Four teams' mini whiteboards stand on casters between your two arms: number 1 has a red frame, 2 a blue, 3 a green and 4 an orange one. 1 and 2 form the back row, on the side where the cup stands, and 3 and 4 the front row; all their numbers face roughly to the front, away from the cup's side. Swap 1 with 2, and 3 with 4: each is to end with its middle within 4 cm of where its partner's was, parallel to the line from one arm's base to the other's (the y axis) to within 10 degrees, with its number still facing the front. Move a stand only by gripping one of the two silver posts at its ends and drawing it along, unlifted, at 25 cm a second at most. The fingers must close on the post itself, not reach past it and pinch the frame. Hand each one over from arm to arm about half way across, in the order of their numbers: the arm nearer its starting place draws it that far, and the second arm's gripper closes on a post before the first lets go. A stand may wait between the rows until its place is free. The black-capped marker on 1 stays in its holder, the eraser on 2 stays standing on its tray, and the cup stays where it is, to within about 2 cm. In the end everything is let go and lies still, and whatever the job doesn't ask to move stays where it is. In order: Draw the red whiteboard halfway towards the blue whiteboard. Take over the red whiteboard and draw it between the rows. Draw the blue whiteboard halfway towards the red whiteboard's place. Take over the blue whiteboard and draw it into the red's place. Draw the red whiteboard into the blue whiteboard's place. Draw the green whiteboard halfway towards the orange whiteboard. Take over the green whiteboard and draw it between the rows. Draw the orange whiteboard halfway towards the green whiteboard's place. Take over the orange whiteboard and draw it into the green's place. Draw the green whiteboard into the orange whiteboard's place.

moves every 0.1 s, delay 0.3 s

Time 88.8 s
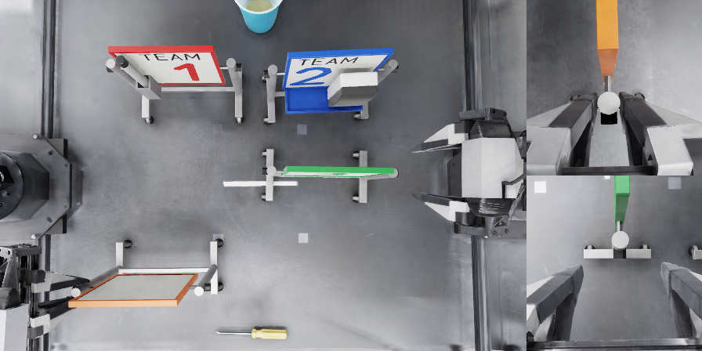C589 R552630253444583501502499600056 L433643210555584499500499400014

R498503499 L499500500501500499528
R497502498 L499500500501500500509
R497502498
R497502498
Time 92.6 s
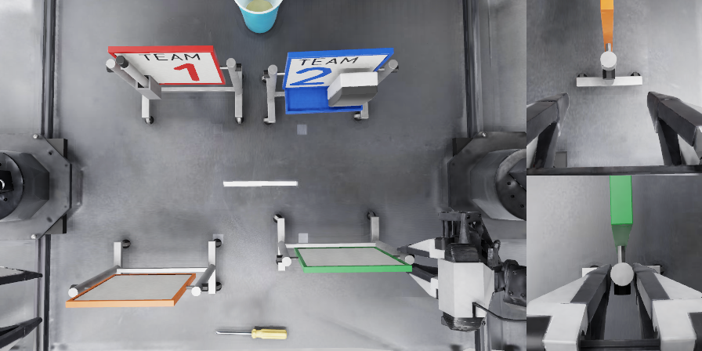C589 R551641221444583499501501600014 L423630210555583500501500400056

R501498488
R500498492
R500497494
R500497493501499501490
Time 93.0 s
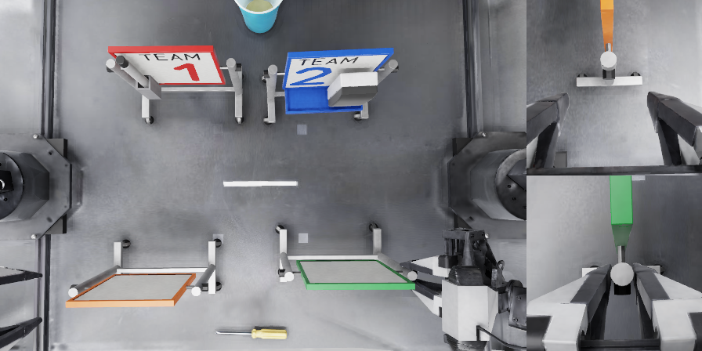C589 R552641215444583500501501600014 L423630210555583500501500400056

R500498492
R500498491
R500498494
R500498498501500501536
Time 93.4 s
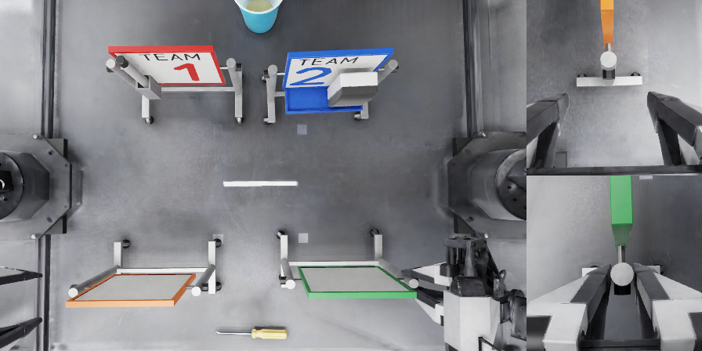C589 R553641212444583500501501600014 L423630210555583500501500400056

R499498500501500501536
R499497501501500501528
R499496500500500502509
R499495500
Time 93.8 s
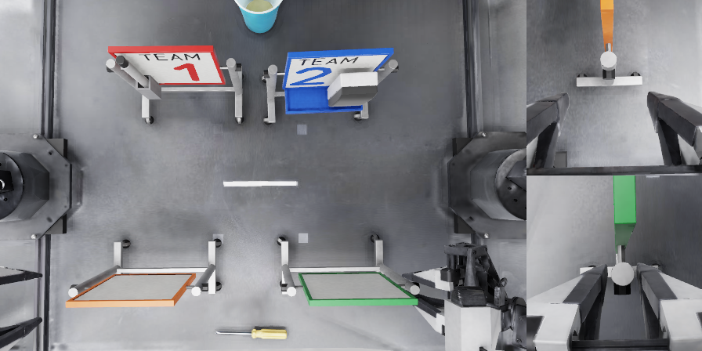C589 R553641210444583500500500600030 L423630210555583500501500400056

R499496500
R499497500
R499497500
R499498500
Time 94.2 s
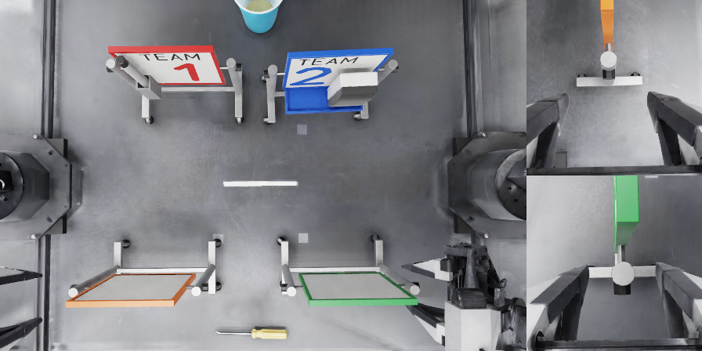C589 R553641210444583501500499600048 L423630210555583500501500400056

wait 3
R503493500500500500510
R507487500500500500510
R516478499500500500506
R522471498
R521471498
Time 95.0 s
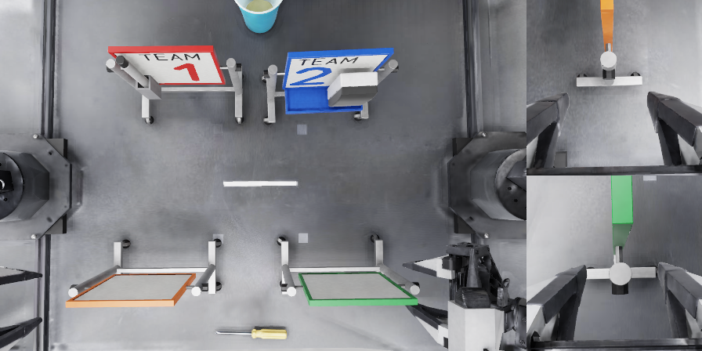C589 R554639211443582501501499600056 L423630210555583500501500400056

R518475499
R510486500
R505494499
hold
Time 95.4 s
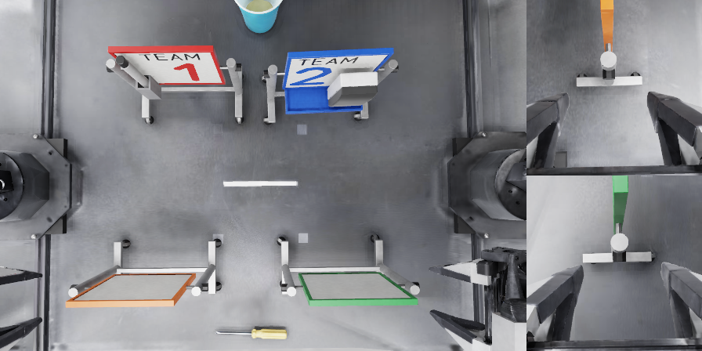C589 R560630211442582501500499600056 L423630210555583500501500400056

hold
hold
hold
hold
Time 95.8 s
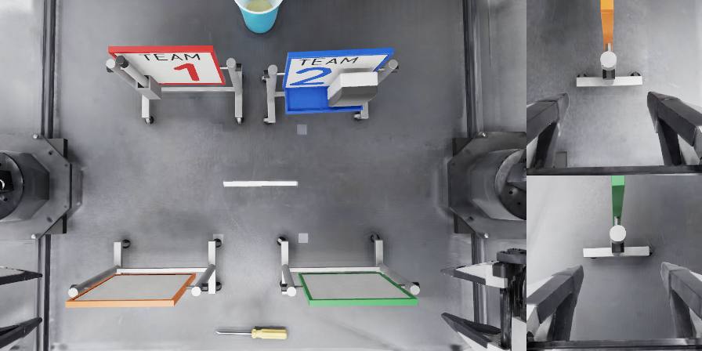C589 R561627211442582501501499600056 L423630210555583500501500400056

hold
hold
hold
hold
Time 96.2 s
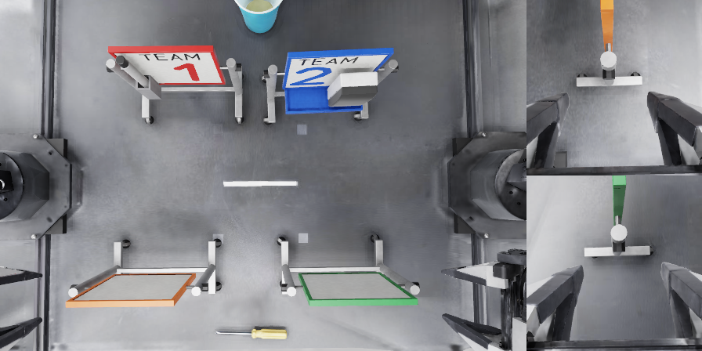C589 R561627211443582501501499600056 L423630210555583500501500400056

hold
hold
hold
hold
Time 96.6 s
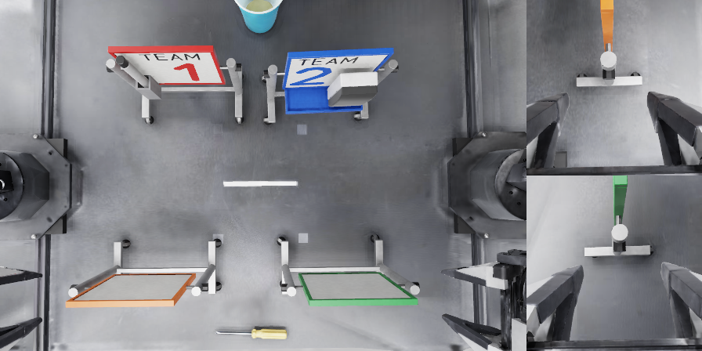C589 R561627210443582501501499600056 L423630210555583500501500400056

hold
hold
hold
hold
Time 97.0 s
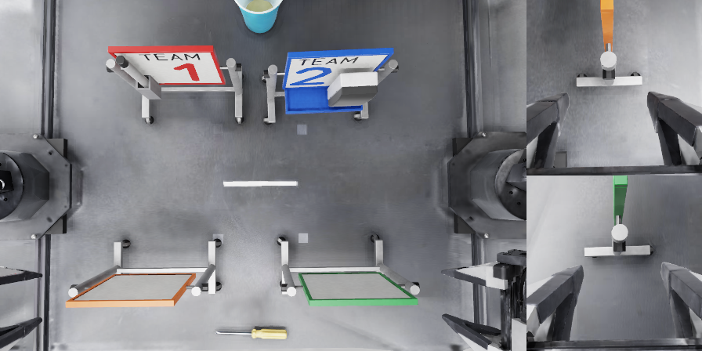C589 R561627210443582501501499600056 L423630210555583500501500400056

done
